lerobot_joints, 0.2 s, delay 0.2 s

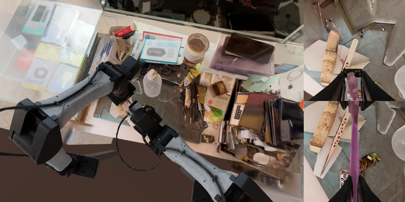R joints 58 107 63 -13 8 -2, 254 61 63, 40 39 -83, 82 -56 13, 10. L joints -26 111 80 -60 0 -81, 317 157 68, -2 0 -100, 82 -57 -1, 24. Camera 151 0 776, 24 5 -97, 20 -98 0
{"right_j1.pos": 58.5, "right_j2.pos": 107.0, "right_j3.pos": 63.5, "right_j4.pos": -13.0, "right_j5.pos": 8.1, "right_j6.pos": -2.1, "right_grip.pos": 10, "left_j1.pos": -25.6, "left_j2.pos": 110.9, "left_j3.pos": 80.4, "left_j4.pos": -60.4, "left_j5.pos": 0.4, "left_j6.pos": -81.1, "left_grip.pos": 24}

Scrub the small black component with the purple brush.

{"right_j1.pos": 58.6, "right_j2.pos": 107.4, "right_j3.pos": 63.2, "right_j4.pos": -13.4, "right_j5.pos": 8.1, "right_j6.pos": -1.9, "right_grip.pos": 0, "left_j1.pos": -25.4, "left_j2.pos": 110.8, "left_j3.pos": 80.3, "left_j4.pos": -60.2, "left_j5.pos": 0.1, "left_j6.pos": -80.7, "left_grip.pos": 19}
